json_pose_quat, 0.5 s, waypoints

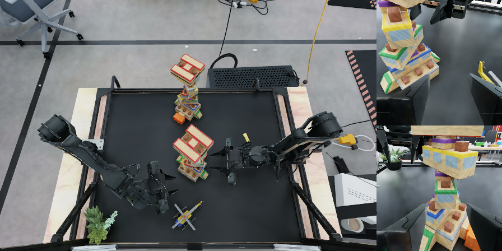R -52 -82 106, 1 98 -18, 100 -1 0, 45. L -147 74 125, 20 -84 -51, -96 -27 7, 45. Camera -295 17 1010, 41 0 -91, 0 -100 0
{"right": {"position": [-0.052, -0.082, 0.106], "rotation": [0.451, -0.543, -0.542, -0.456], "gripper": 0.045}, "left": {"position": [-0.147, 0.074, 0.125], "rotation": [0.325, 0.701, -0.511, 0.376], "gripper": 0.045}}

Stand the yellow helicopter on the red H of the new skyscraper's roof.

{"right": {"position": [-0.052, -0.082, 0.105], "gripper": 0.046}, "left": {"position": [-0.273, 0.059, 0.082], "rotation": [0.127, 0.866, -0.415, 0.247]}}
